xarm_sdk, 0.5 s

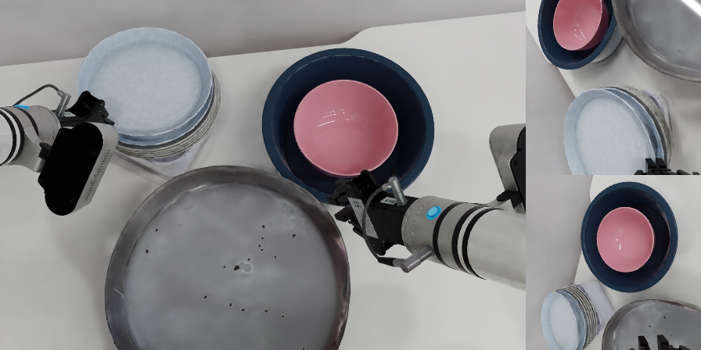R 355 -62 250, 44 39 -81, -77 -31 -56, 14. L 526 208 171, 39 -33 -86, -65 56 -51, 4. Camera 167 54 939, 32 -5 -95, -14 -99 0
right.set_servo_cartesian([355.0, -61.6, 249.5, -145.4, 9.2, -61.5])
right.set_gripper_position(195)
left.set_servo_cartesian([525.7, 207.8, 171.0, -149.1, 0.5, -130.7])
left.set_gripper_position(53)

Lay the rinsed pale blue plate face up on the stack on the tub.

right.set_servo_cartesian([355.1, -61.4, 249.5, -145.5, 9.1, -61.5])
right.set_gripper_position(202)
left.set_servo_cartesian([523.8, 206.3, 162.9, -148.8, 0.8, -131.1])
left.set_gripper_position(0)
